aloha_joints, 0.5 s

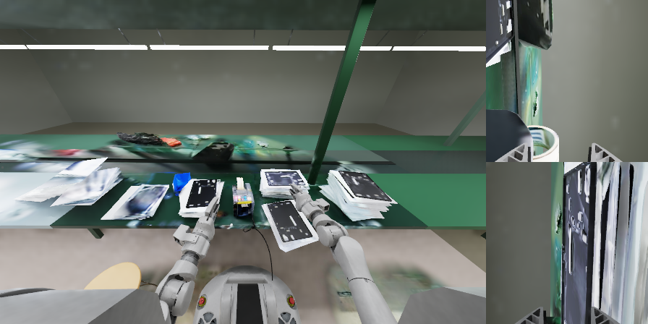R joints -80 -3 13 -95 93 -20 -5, 514 -269 128, 98 13 -17, -17 -2 -99, 29. L joints 107 19 13 -118 -99 -10 -12, 353 149 173, 98 -18 -2, 2 0 100, 38. Base. Camera -119 25 672, 87 0 -50, 0 -100 0
[1.873, 0.325, 0.234, -2.052, -1.721, -0.171, -0.217, 0.32, -1.401, -0.052, 0.224, -1.655, 1.629, -0.347, -0.086, 0.24, 0.000, 0.000, 0.000]

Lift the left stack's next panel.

[1.856, 0.286, 0.257, -2.018, -1.692, -0.210, -0.228, 0.31, -1.414, -0.091, 0.222, -1.662, 1.664, -0.427, -0.075, 0.25, 0.000, 0.000, 0.000]
